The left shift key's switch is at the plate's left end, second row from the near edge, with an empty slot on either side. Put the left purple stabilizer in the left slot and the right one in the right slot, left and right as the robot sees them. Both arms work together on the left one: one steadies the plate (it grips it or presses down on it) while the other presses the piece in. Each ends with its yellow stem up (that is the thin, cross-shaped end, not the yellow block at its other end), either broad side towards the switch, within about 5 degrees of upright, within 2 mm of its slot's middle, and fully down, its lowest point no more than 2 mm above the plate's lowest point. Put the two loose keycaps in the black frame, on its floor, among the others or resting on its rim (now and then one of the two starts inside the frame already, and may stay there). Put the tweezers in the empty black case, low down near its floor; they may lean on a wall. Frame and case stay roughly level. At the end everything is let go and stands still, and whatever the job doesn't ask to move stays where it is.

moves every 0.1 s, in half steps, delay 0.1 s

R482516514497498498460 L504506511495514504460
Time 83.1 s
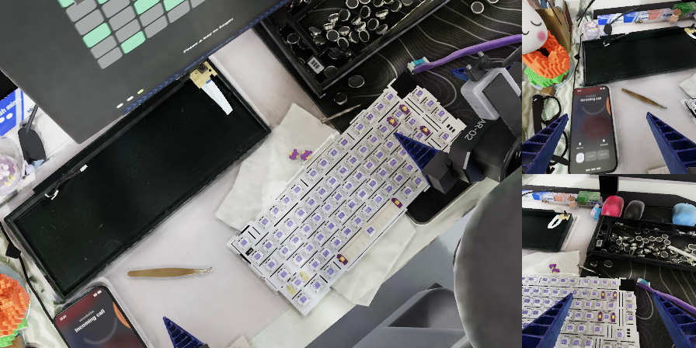C578 R547695314440559554566499575104e633629235 L460696245459559569586500551104e521630145

R463530527495498494460 L507510523488530506460
R458528531493498492460 L509512535487536507460
R465526526492498494460 L509512540485536509460
R473518522492498494468 L510512539487534507465
R479514517493498492483 L509510537488534509481
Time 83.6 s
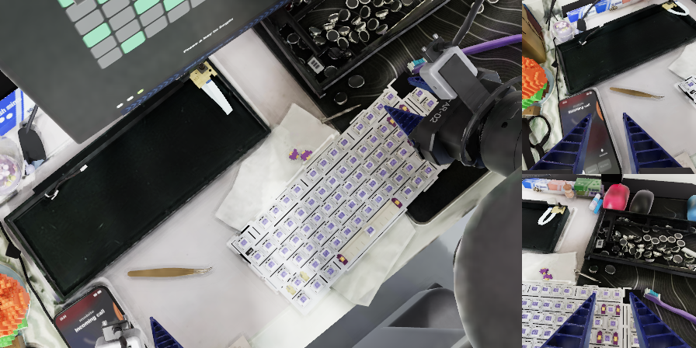C578 R540701319443566549564499576039e627640243 L463700251474566571596509527036e504634144

R482510514495496494495e493524548 L507510531487536507494
R484510511492496494500e496518550 L508508526487536507500
R488508509493496492500 L504506524487536510500
R488506509493498492500 L507506521487534507500
R490508510493498492500 L504504518487534507500
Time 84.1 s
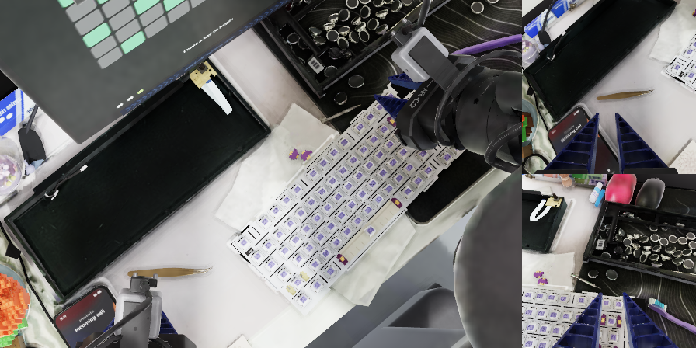C578 R536704322446573543562500578028e624646254 L465702257492573567598517494024e481635148

R489508511493498492500 L502504517485536509500
R490508510493498492500 L502504514485536509500
R487508510493496492500e486512545 L500502513485534509500
R492504507e495506532 L500502510485534509500
R496500505 L500502510487536507500
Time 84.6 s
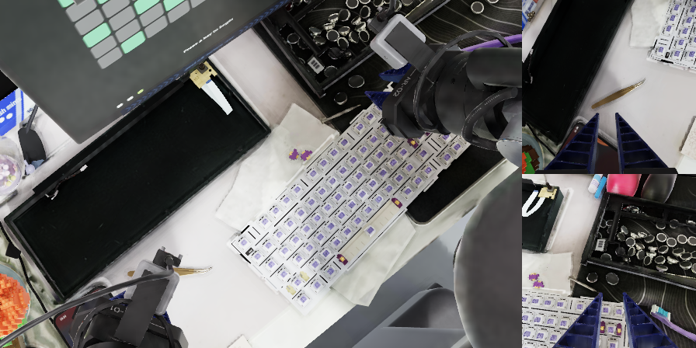C578 R534706324451578537561500580028e620650262 L466704259506582557590520461024e462632157

L500502510487534507500
L498502509485534509500
L501502508487534507500
L500502510488534509500
L500502510485534509500
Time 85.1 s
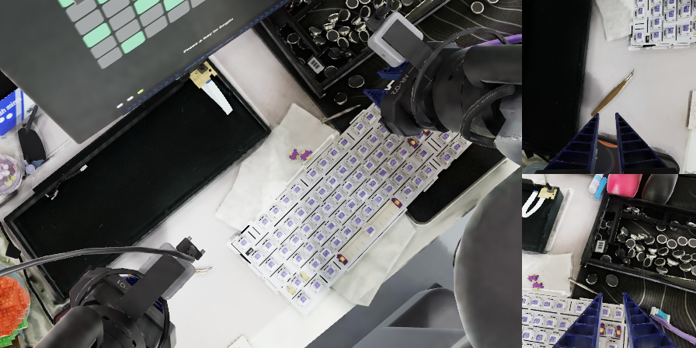C578 R533706324451579537560500580028e620650264 L467705261517589542571519432024e450629169

L500502510485534509500
L500502510487534507500
L501502508487534507500
L500500510487534507500
L500502510487534507500
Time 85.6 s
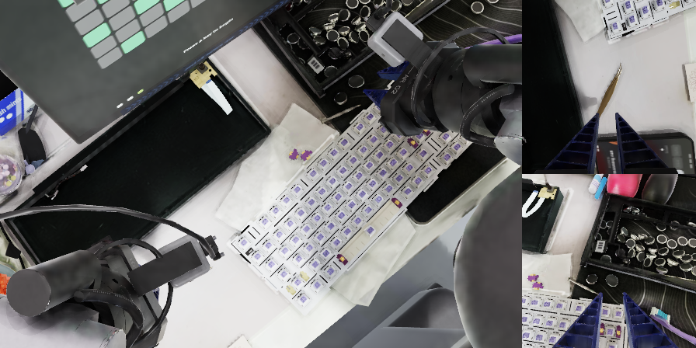C578 R533706324451579537560500580028e620650264 L467706262521595524545512412024e443629183

L500502510485534509500e478482567
L501502508485534509500e477476568
L498500509485536509500
L499502507485536506500
L499500507492520504500
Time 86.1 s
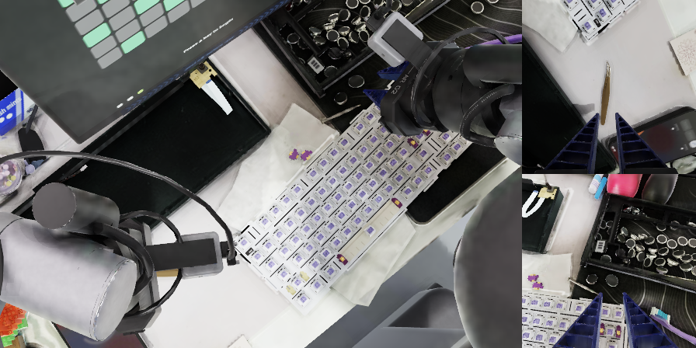C578 R533706324451579537560500580028e620650264 L467707263519598504514502401023e440626198

L499500504e493488515
Le494488505
hold
hold
hold
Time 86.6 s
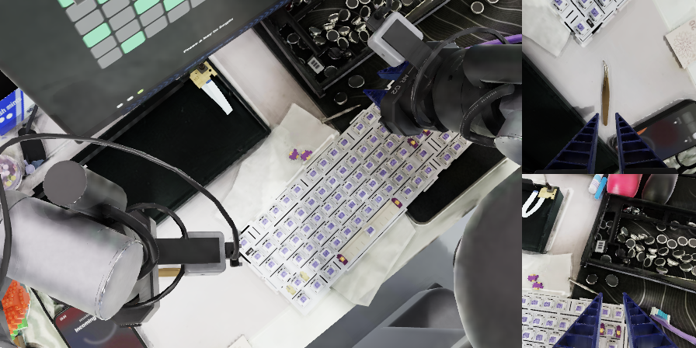C578 R533706324451579537560500580028e619650264 L467707264517598501508499400023e439625202

R497504500500500500495 L500500503
R496508502500500500495 L500504503
R495508504 L502506501
R494506505 L503506500e490478510
R492506504 L503508500e487474513
R493504502 L497504500
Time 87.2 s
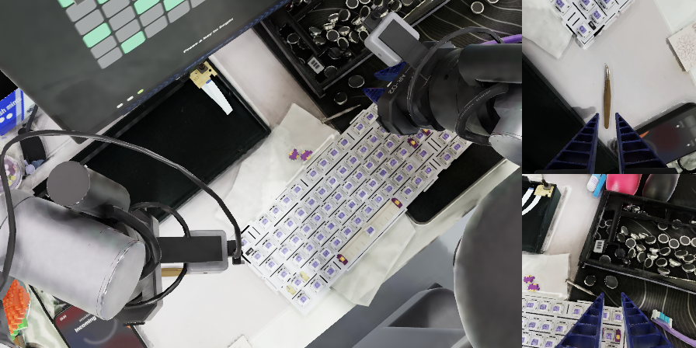C578 R533708325451579537560500580024e619651265 L468708264518598502509500400023e438623203

R494506501 L500506500
R493506502 L502508501
R493508502 L504510501e494486511
R495504504 L503508500e491480511
R495504504 L498506499
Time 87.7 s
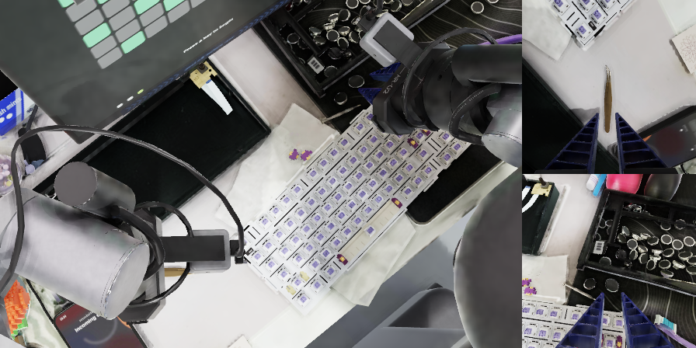C578 R532710325451579537560500580024e618651265 L468709265518598501509500400023e437621205

R492506504 L500508500
R492508504 L500510500
R494504501 L500506500e495486509
R496504502 L501508498e494482511
R493506502e501500508 L498508499
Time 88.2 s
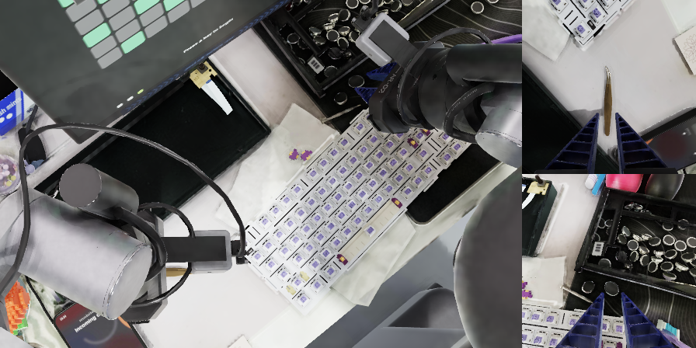C578 R531711326451579537560500580024e617652266 L469711265518598501509500400023e437619207

R492508504 L500510497
R496504502 L500506500
R498504503 L500508500
R496506502 L501510498e496486512
R495508504 L501512498e495482514
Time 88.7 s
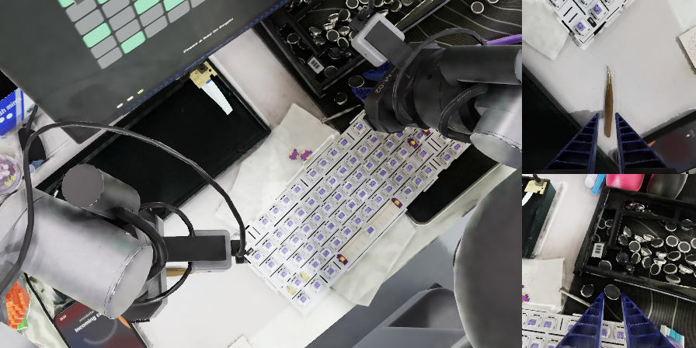C578 R530713327451579537560500580024e617652267 L469712265517598501509500400023e437619208

R496504502 L496506499
L498504499
L500504500
L500504500
L501506498e497484510
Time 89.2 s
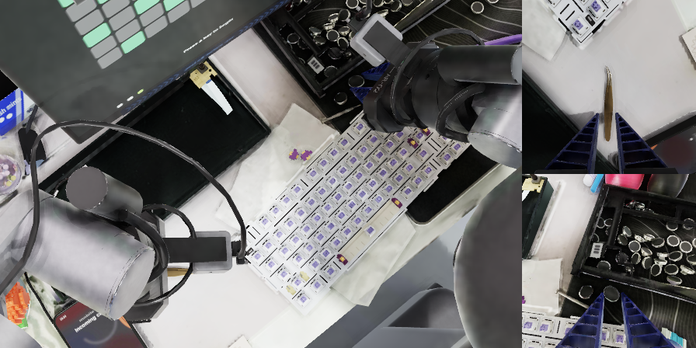C578 R530714327451579537560500580024e616652267 L469714265517598501509500400023e436616210

L501506498e496482512
L494504498
L497504498
L498504499
L500500500
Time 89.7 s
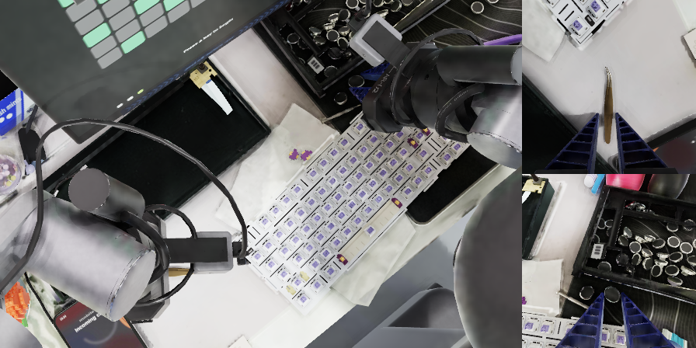C578 R530714327451579537560500580024e616652267 L469715265518598501509500400023e436614211

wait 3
R500500500500500500476 L500500500500500500477
R500500500500500500476 L500500500500500500477
R500500500500500500485 L500500500500500500490
R500500500500500500485 L500500500500500500490
R500500500500500500485 L500500500500500500490
R502470497507500508490 L499474502506484502490
R504440495512500517490 L498448503510468503490
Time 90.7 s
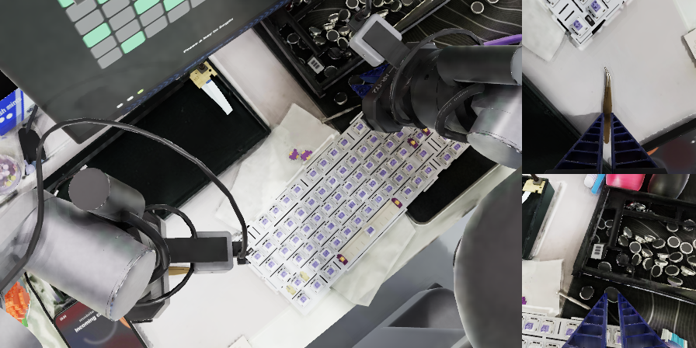C578 R529713327450578538560500580015e616652267 L469714265517599502512500401011e435614211

R502454527512500517490 L487454520512470501490
R494480559512500514490 L474476533510474503490
R490492571511502511490 L466484540510476503490
R489496570512502514490 L464490543510470503490
R489500570513500515490 L461498543510466503490
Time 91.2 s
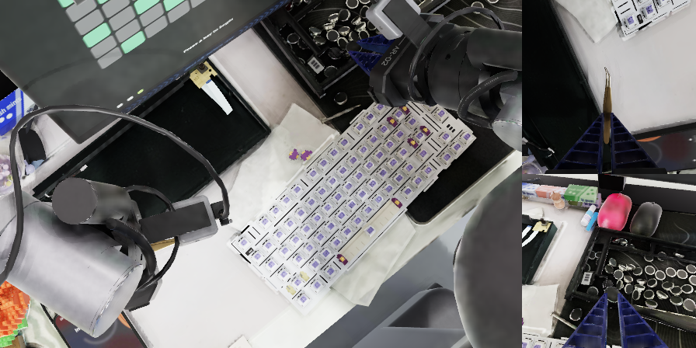C578 R527704337439565546560501580015e621650268 L463706272512598516537510408011e434610207

R498504544508500509490 L478502526507480501490
R498508532507500511490 L484504518507476501490
R493508535512500517490 L480504522510466503490
R495516532510500510490 L485506519512464504490
R497518520505500504490 L490508513513464503490
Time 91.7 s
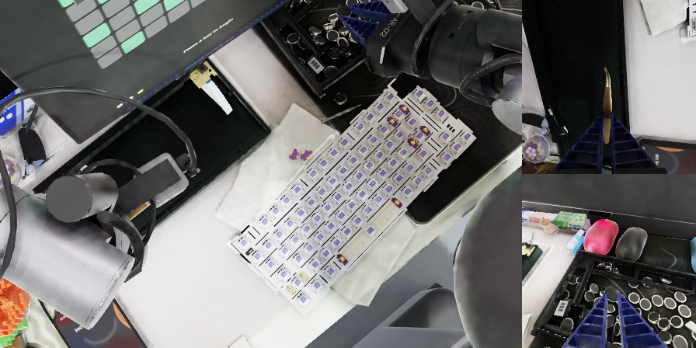C578 R525705348432552551560500580015e621649272 L456706280503596527561520423011e434612207

R495514516 L495514506507478501490
R497514513 L498516503503490500490
R497512510 L496516502
R498512509 L498518499
R499508504 L498512499
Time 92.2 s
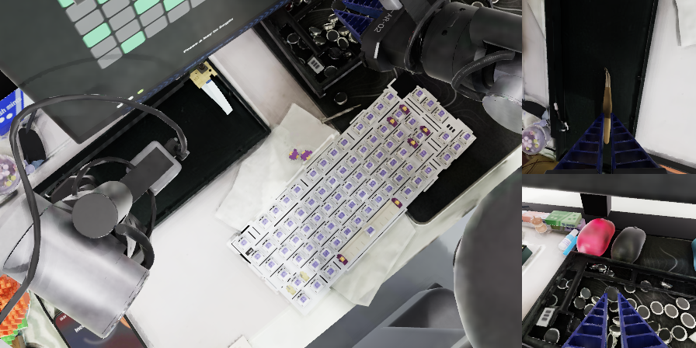C578 R523709351431550552560500580015e619650274 L454708283497595532571525434011e435616206

R499508504 L501512496
R498508506 L501514496e505516496
R498508506 L501516496
R498508506 L500514497
R496510505 L500512497
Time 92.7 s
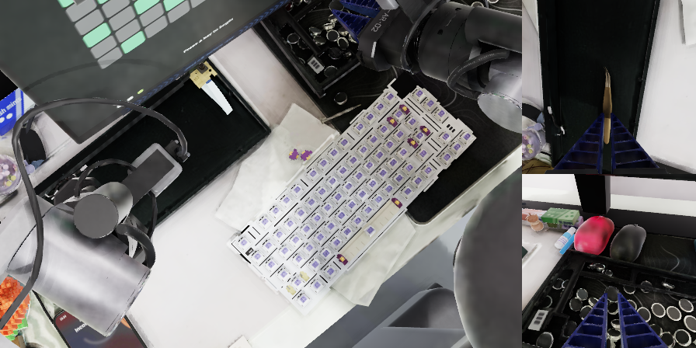C578 R523711352431550552560500580015e618650276 L454711283497595532571524434011e436618206

R498510503 L501512496
R499506502 L501510496
L501508496
L501504496
L501504496
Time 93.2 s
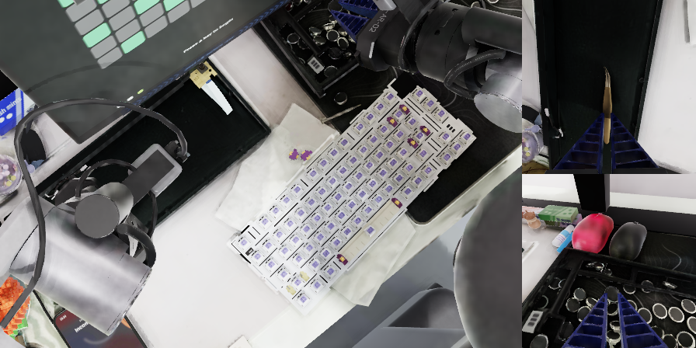C578 R523712353431550552560500580015e618651276 L454712283497595532571524434011e437619206

L501504496
L501504496
L500502497
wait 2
R500500500500500500514 L501500498500500500514
R500500500500500500507 L500500500500500500510
R500500500500500500505 L500500500500500500507
R500500500
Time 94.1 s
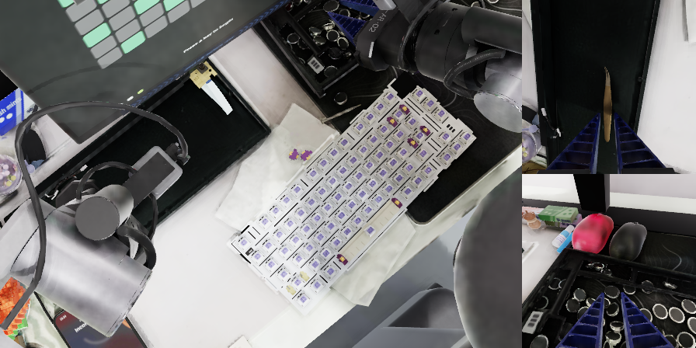C578 R523712353431550552560500580023e618651276 L454713282497595532571524434020e437619206

hold
hold
R508476483 L507474498505498494500
R514452465 L514446495510496487500
R506462447497500498500 L535460487510496487500
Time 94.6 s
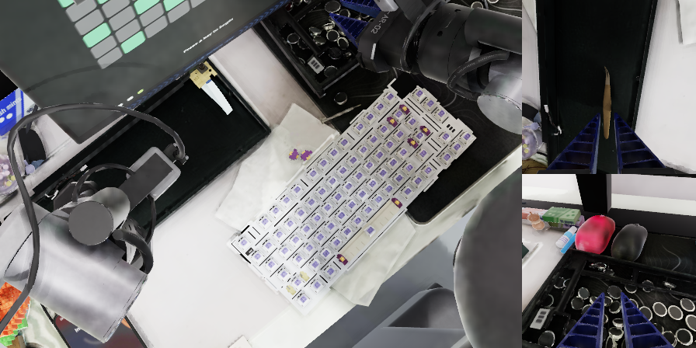C578 R523709351431550552560500580023e618650274 L455709282500594534572523435020e436618204

R496482434495500496500 L560486478509496489500
R491490427494500495500 L572500470507498488500
R497494455 L542498482505500494500
R497496465498498496500 L541500484505500494500
R499500459496498492500 L556500477507498491500
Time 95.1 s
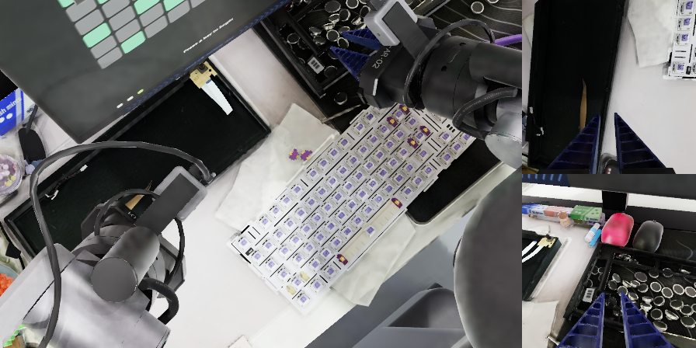C578 R523705337432554550559500580023e619650263 L467706277507591540576522439020e436618196

R495498448495498494500 L570504469507498488500
R500498457495498494500 L569504470509498489500e520532458
R507502462493498492500 L570504469510496487500e524536453
R507500475495498494500 L559502473507496488500
R509500479493498492500e509496507 L553500478508498486500
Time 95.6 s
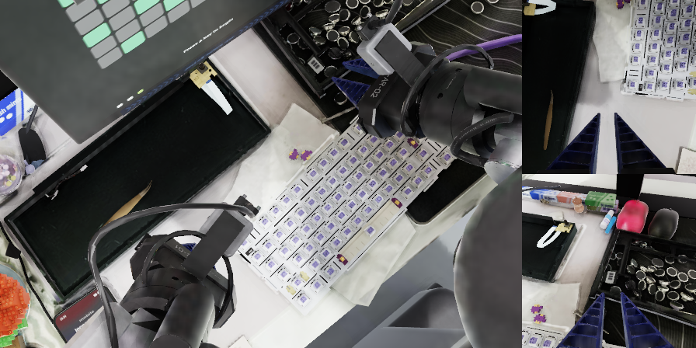C578 R523705327435561546558500582023e619650257 L482706270514587548580519443020e439624187

R512502479493498489500e512496514 L550500481511496486500
R507498488498498493500 L531502483505496491500
R505498491496498495500 L524502488506498489500
R510502490495498491500 L525500491511496486500
R509500489493498489500 L523504487511494486500
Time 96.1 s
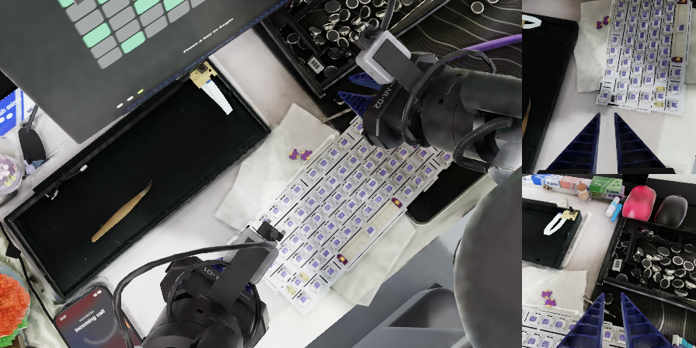C578 R525706323439568541556500583023e620649259 L492706267522581555583515446020e443626179

R509500489493498489500 L517502491511494486500
R509498489493496489500 L513502493512494484500
R509500489493496489500 L511504493512494484500
R507498491493498489500 L509504492511496486500
R509500489493498489500 L509504492511496486500
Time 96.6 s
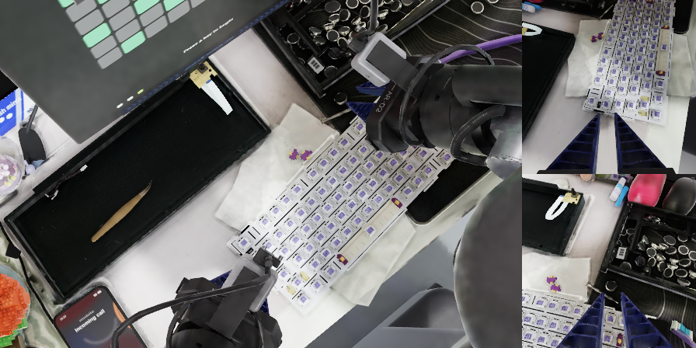C578 R527706319445576535554500584023e619650263 L497706265530570565587508451020e447626170

R504498495496498495500 L504504495506496492500
L504504495503496492500
L507500501507496491500
L507504498507496491500
L508504496507496491500
